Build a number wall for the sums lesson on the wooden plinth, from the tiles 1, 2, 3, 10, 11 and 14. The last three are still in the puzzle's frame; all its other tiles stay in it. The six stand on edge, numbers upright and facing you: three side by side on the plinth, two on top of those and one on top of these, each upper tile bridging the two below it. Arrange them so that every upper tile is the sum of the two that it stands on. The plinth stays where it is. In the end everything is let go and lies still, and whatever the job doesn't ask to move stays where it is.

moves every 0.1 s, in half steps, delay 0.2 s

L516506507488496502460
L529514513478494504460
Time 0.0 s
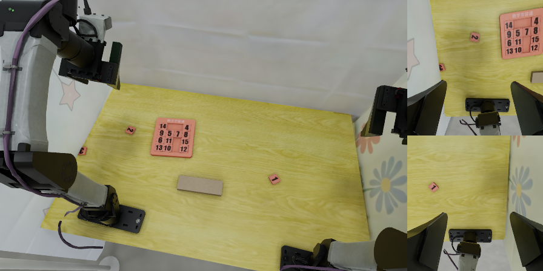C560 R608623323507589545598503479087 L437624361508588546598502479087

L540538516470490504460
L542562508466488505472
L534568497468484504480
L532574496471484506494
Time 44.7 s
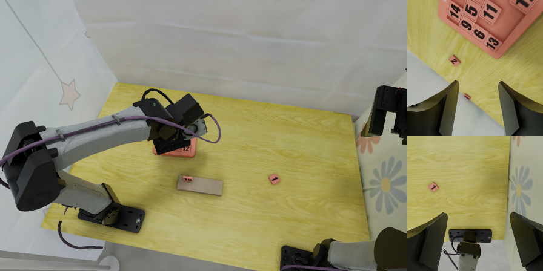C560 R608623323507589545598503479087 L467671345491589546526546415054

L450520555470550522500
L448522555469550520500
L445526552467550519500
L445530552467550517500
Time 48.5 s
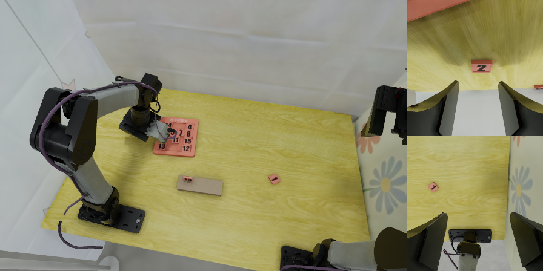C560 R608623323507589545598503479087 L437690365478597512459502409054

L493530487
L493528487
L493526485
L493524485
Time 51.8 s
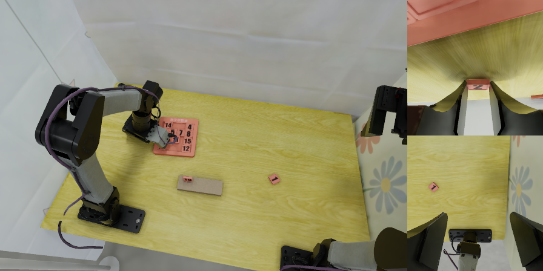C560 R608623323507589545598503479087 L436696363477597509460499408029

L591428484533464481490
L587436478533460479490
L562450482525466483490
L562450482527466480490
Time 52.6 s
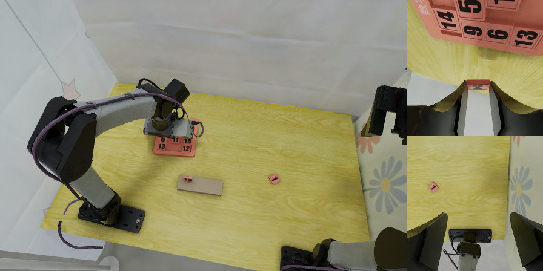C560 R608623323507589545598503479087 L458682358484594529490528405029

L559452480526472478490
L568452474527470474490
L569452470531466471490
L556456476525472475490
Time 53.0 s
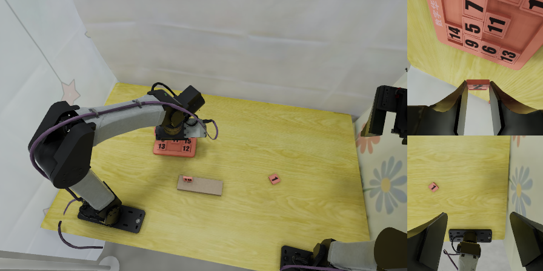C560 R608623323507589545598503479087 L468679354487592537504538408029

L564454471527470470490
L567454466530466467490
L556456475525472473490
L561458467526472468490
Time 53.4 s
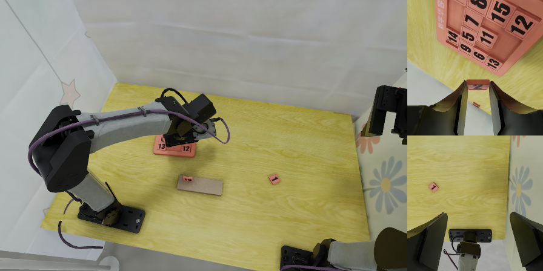C560 R608623323507589545598503479087 L476677349489589545520546414029

L560458465528466466490
L567458456533462461490
L573458449534462456490
L568462452534460454490
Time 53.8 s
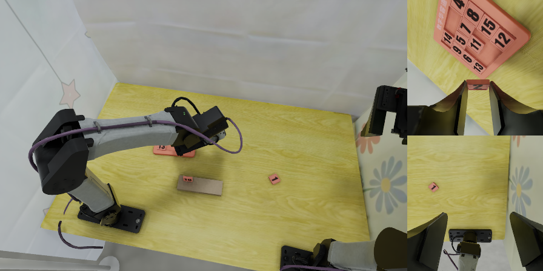C560 R608623323507589545598503479087 L484676342492584553536552422029

L562464453533458453490
L558466456533458453490
L555472456531460453490
L551478459531462453490
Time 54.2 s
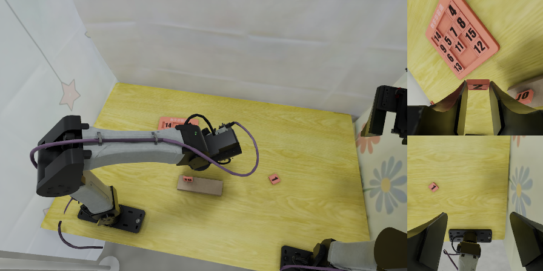C560 R608623323507589545598503479087 L494673333498577564556554437029

L547484462531464453490
L545486462533466453490
L542486465533468453490
L538490468535470452490
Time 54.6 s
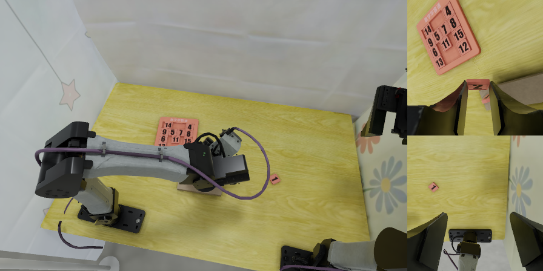C560 R608623323507589545598503479087 L501672326502568574576547455029

L537490472535472452490
L534492475535474450490
L530492478537478450490
L527496482537482450490
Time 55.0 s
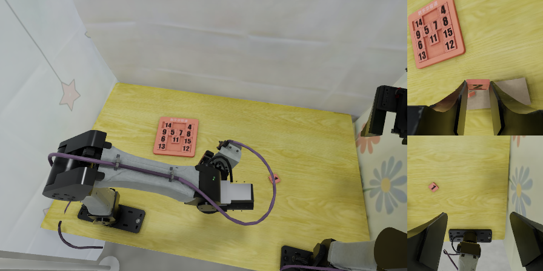C560 R608623323507589545598503479087 L507673320505556583590535472029

L524502485539484451490
L513502491530488465490
L505506495524494475490
L502504498519498482490
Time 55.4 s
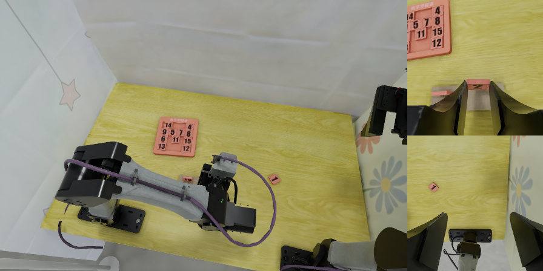C560 R608623323507589545598503479087 L512675317507541591598516485029

L502508498518500488490
L505510495516502491490
L507512493515502491490
L507512493515504491490
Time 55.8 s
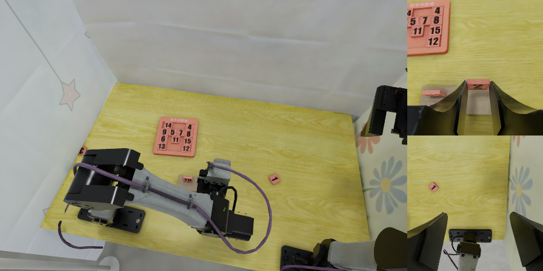C560 R608623323507589545598503479087 L512677317507534594599508489029

L509512492512504489490
L507508493511504492490
L511502492509504492490
L511498492509504494490
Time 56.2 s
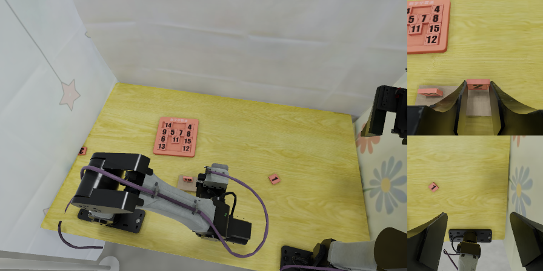C560 R608623323507589545598503479087 L511680317508531595599505490029

L511496492507504496490
L509496492508506498490
L509494492506506499490
L507494495506504499490
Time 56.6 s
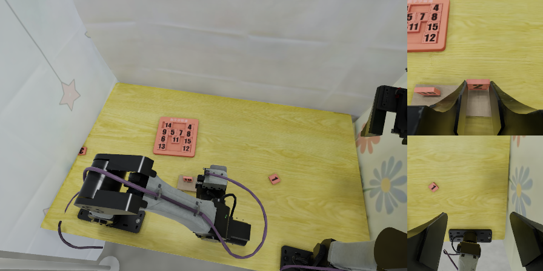C560 R608623323507589545598503479087 L511681316508529595600503491029

L504496497
hold
hold
hold
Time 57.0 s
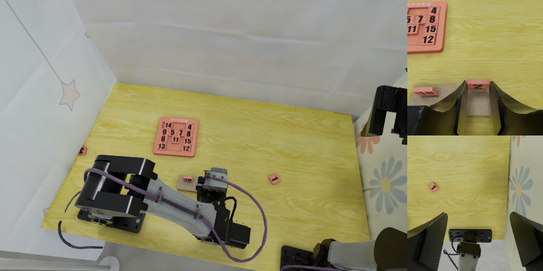C560 R608623323507589545598503479087 L512680316510527596599502489029

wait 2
L500502498
L499504496500502502490
L499508494502504502490
L499510494
L497514496502504500490
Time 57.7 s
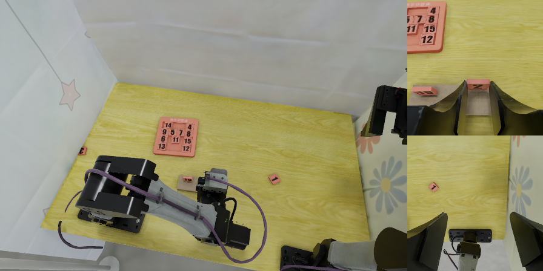C560 R608623323507589545598503479087 L513680315511526596599502488029

L498520498
L496522499
L500524498
L498524500
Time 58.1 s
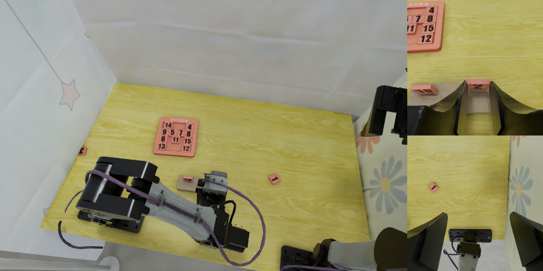C560 R608623323507589545598503479087 L512681314512525596599502487029

L498522500
L498516500
L498512502
L498510502
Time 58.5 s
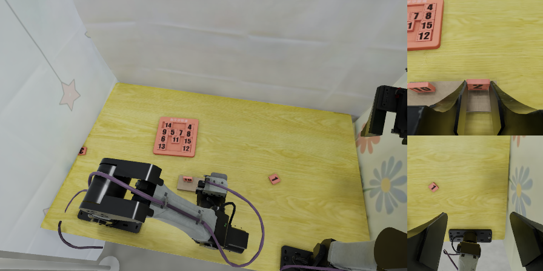C560 R608623323507589545598503479087 L512683314512525596599503486029

L498510502
L496510501
L496508501
L498504500
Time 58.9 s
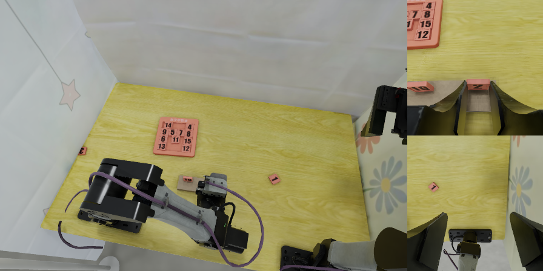C560 R608623323507589545598503479087 L513684314513525596599502486029

hold
hold
hold
hold
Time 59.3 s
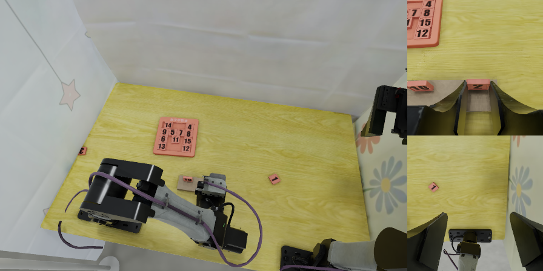C560 R608623323507589545598503479087 L512685314513525596599501486029

L498502502
L498504502
L498506502
L498506502
L498504502
L498504502
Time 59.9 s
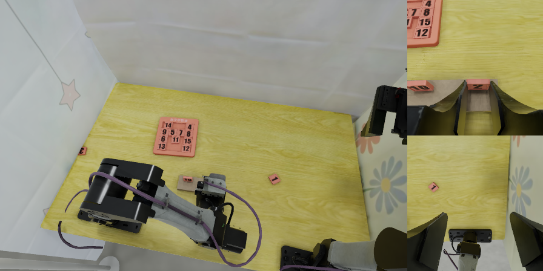C560 R608623323507589545598503479087 L512685314513525596599501486029

hold
hold
hold
hold
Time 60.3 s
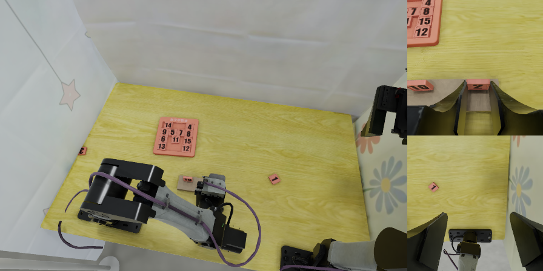C560 R608623323507589545598503479087 L512686314513525596599501486029

R482504500500500500467 L500500502502500502521
R462506502500500500467 L500500502502500502521
R445528501494508501480 L502492502500500498515
R441542500492518502500 L504484499499500494500
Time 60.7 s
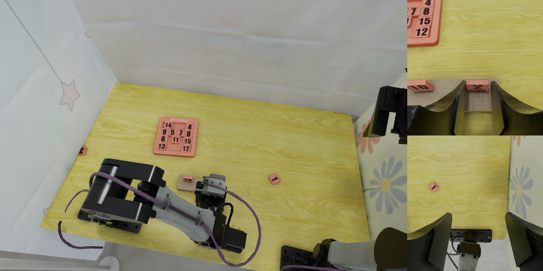C560 R606623323506589545598504480065 L512686314513525596599502486040

R459538498494522499500 L506482499498500492500
R466542503490532500500 L506472499498500488500
R465548507486540501500 L508464498497500484500
R458558506480546504500 L510456498496500480500
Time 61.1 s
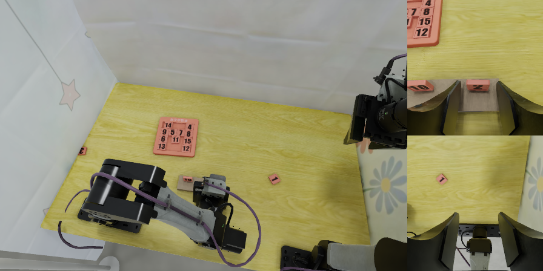C560 R596631322504593537597504478054 L512686314513525596599502486048

R458568506476550505500 L512450498496500478500
R463576507473552507500 L510448498496500478500
R462578505471552510500 L510448498496500478500
R462576504472552512500 L507442507486494480500
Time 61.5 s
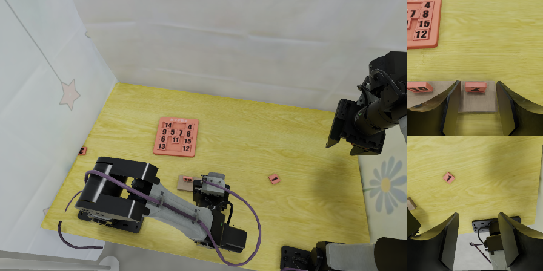C560 R589639322507596526592504461054 L513683314514525596599497486048

R460574504474550513500 L505436517475490485500
R457576500475548515500 L502446530462486495500
R453576501473548520500 L502460538452486505500
R449578500474546522500 L497480535448490515492
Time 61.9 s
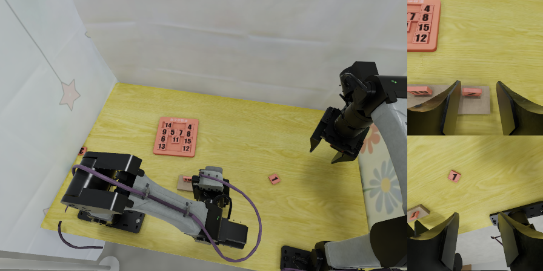C560 R584650323506599510581501441054 L513676316514529595599490489048

R447580500474546524500 L492494532443494520492
R444582497477546527500 L491496528441498520495
R445582499477546529500 L491494526438502518500
R445584499479544529500 L491492526440504516500
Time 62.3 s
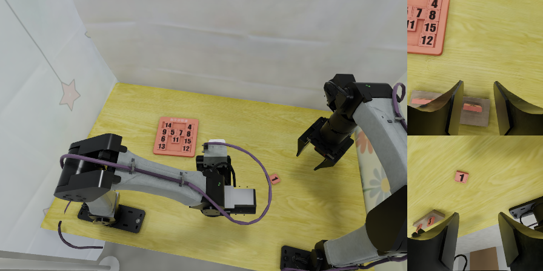C560 R578662323498600498566500425054 L513675325502549587600495500041

R447586502482544530500 L491492524440508514500
R460566502486534523500 L494490509453508507500
R464566503489526518500 L490496512451510508500
R467572507493520514500 L487500517447510509500
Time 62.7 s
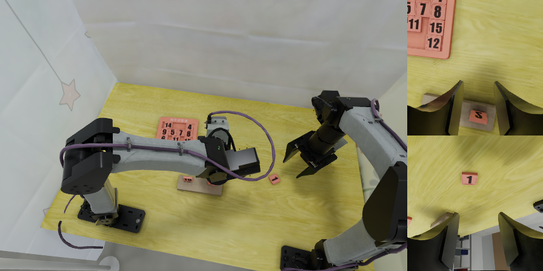C560 R571675322484598490551499414054 L511675333494569572600504504041

R473562499492514510500 L491498514456508505500
R483540497493510507500 L486502521452508504500
R487516498497506505500 L479508518446512505500
R489508494495504505500 L472510532440510504500
